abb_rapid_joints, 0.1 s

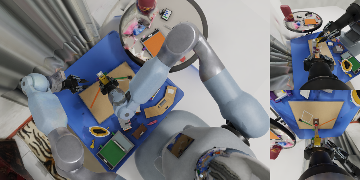R joints 37 79 -91 103 -38 -29 -72, 540 -3 223, 69 -12 -72, 18 98 2, 32. L joints -29 -77 97 -30 -63 -20 83, 584 70 199, -29 -49 -82, -90 43 7, 24. Camera 267 52 1304, 10 -11 -99, -73 -69 0
T_ROB_R: MoveAbsJ [37.4,78.7,-91.4,103.0,-37.9,-29.0,-71.5], vmax, fine, tool0;
T_ROB_R: g_MoveTo 32.0;
T_ROB_L: MoveAbsJ [-29.0,-76.6,97.0,-30.2,-62.9,-19.6,82.5], vmax, fine, tool0;
T_ROB_L: g_MoveTo 23.8;

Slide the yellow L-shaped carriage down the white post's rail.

T_ROB_R: MoveAbsJ [31.7,78.7,-91.2,100.3,-42.7,-29.0,-71.8], vmax, fine, tool0;
T_ROB_R: g_MoveTo 0.0;
T_ROB_L: g_MoveTo 24.1;
